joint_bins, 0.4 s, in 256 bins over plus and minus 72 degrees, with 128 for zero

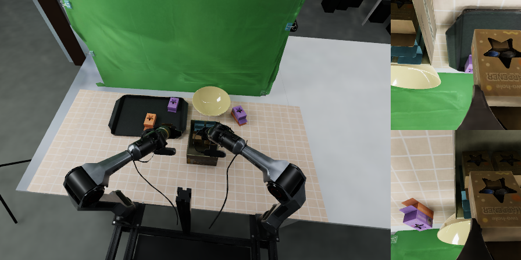R joints 48 97 -81 -25 59 -118, 316 -40 190, 49 4 -87, 2 100 5, 45. L joints -37 77 -53 39 42 118, 320 162 197, 67 0 -74, -1 100 -1, 45. Camera -170 11 982, 54 3 -84, 8 -100 2

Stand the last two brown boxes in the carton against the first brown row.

126 141 132 129 120 129 106 128 128 128 128 128 128 103
